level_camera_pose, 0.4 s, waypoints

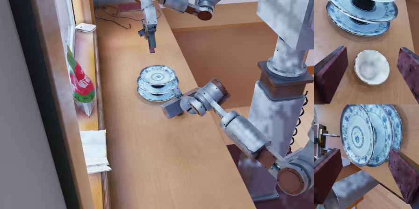R -19 710 1306, 13 65 -75, -11 76 64, 49. L 76 783 1024, -14 54 83, 89 -29 35, 52. Camera 867, 0 62 79, 100 0 0
R495677577513565425489576564049 L519696506486554583589471535052

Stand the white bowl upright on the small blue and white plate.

R495678577513565425489576564050 L523702501485550585599500517076
